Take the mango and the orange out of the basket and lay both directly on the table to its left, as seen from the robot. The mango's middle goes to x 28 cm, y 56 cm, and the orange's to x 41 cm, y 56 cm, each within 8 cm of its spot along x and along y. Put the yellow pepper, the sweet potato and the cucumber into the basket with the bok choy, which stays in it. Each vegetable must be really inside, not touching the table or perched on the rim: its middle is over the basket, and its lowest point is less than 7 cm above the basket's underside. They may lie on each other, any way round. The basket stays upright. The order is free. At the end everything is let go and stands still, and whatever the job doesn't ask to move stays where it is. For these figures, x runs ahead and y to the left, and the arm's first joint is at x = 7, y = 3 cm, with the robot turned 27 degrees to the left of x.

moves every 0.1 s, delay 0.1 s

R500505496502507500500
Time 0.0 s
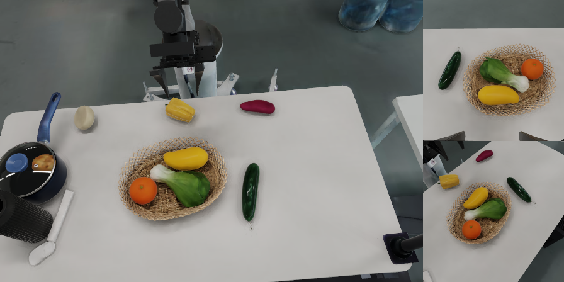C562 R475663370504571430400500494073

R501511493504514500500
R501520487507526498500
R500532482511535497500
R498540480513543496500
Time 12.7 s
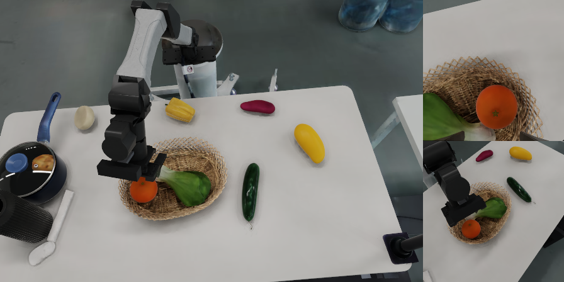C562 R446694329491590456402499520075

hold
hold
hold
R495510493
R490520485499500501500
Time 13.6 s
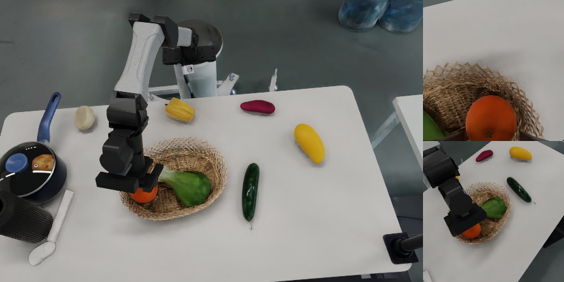C562 R443703325490590458402499520075

R499495494
R499494495
R500497496
R500498497
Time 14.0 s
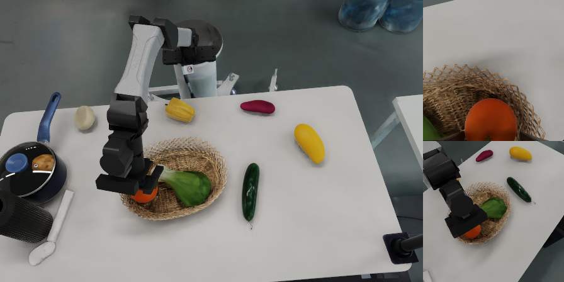C562 R443703324490590457402499520075

R500498498
hold
hold
R501499500500500501478
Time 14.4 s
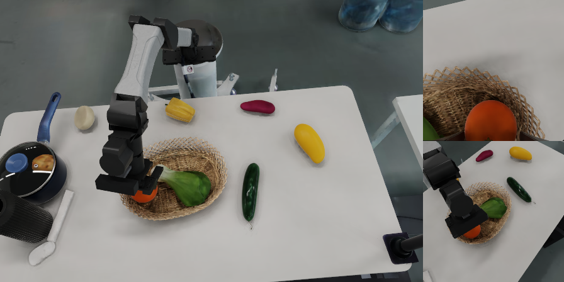C562 R443702323490589456402499520075

R500499500500500501478
R500499500500500501489
R501499500500500500492
R501499500500500500492
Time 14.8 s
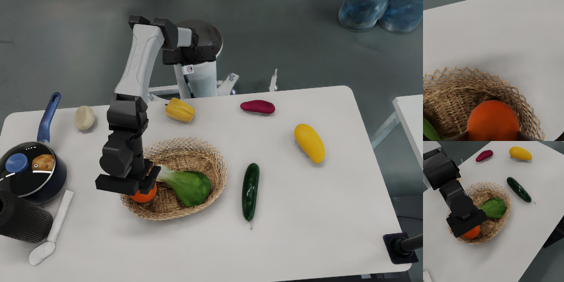C562 R443702323490589456402499520061

R501499500500500500492
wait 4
R500499500500500500514
R500499500500500500514
R500499500500500500510
hold
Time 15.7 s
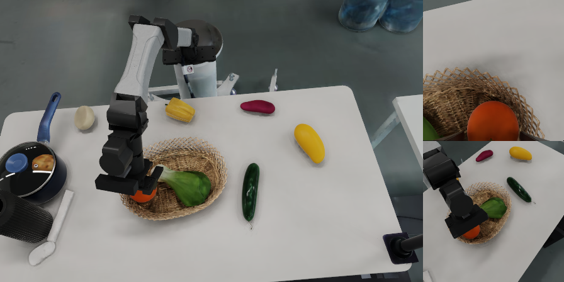C562 R443702323490589456402499520075

hold
hold
R503490508
R506479515
R506472517
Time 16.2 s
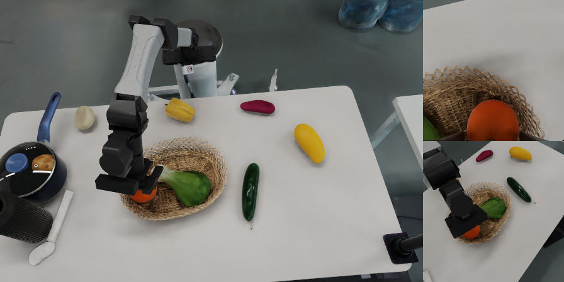C562 R443702324490590457402499520074

R506465517499500499500
R505469512
R504478506497501500500
R503483502496501500500
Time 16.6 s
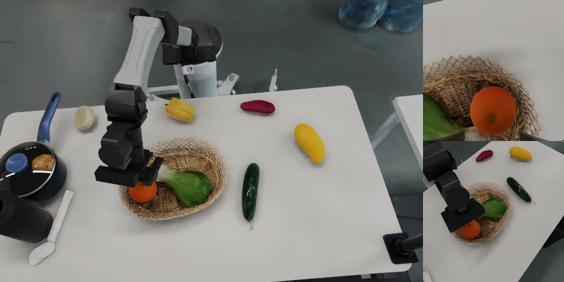C562 R444698328491591459402499520074

R502484502496501500500
R503484502497500500500
R503484502497500500500
R502487502
R502492503
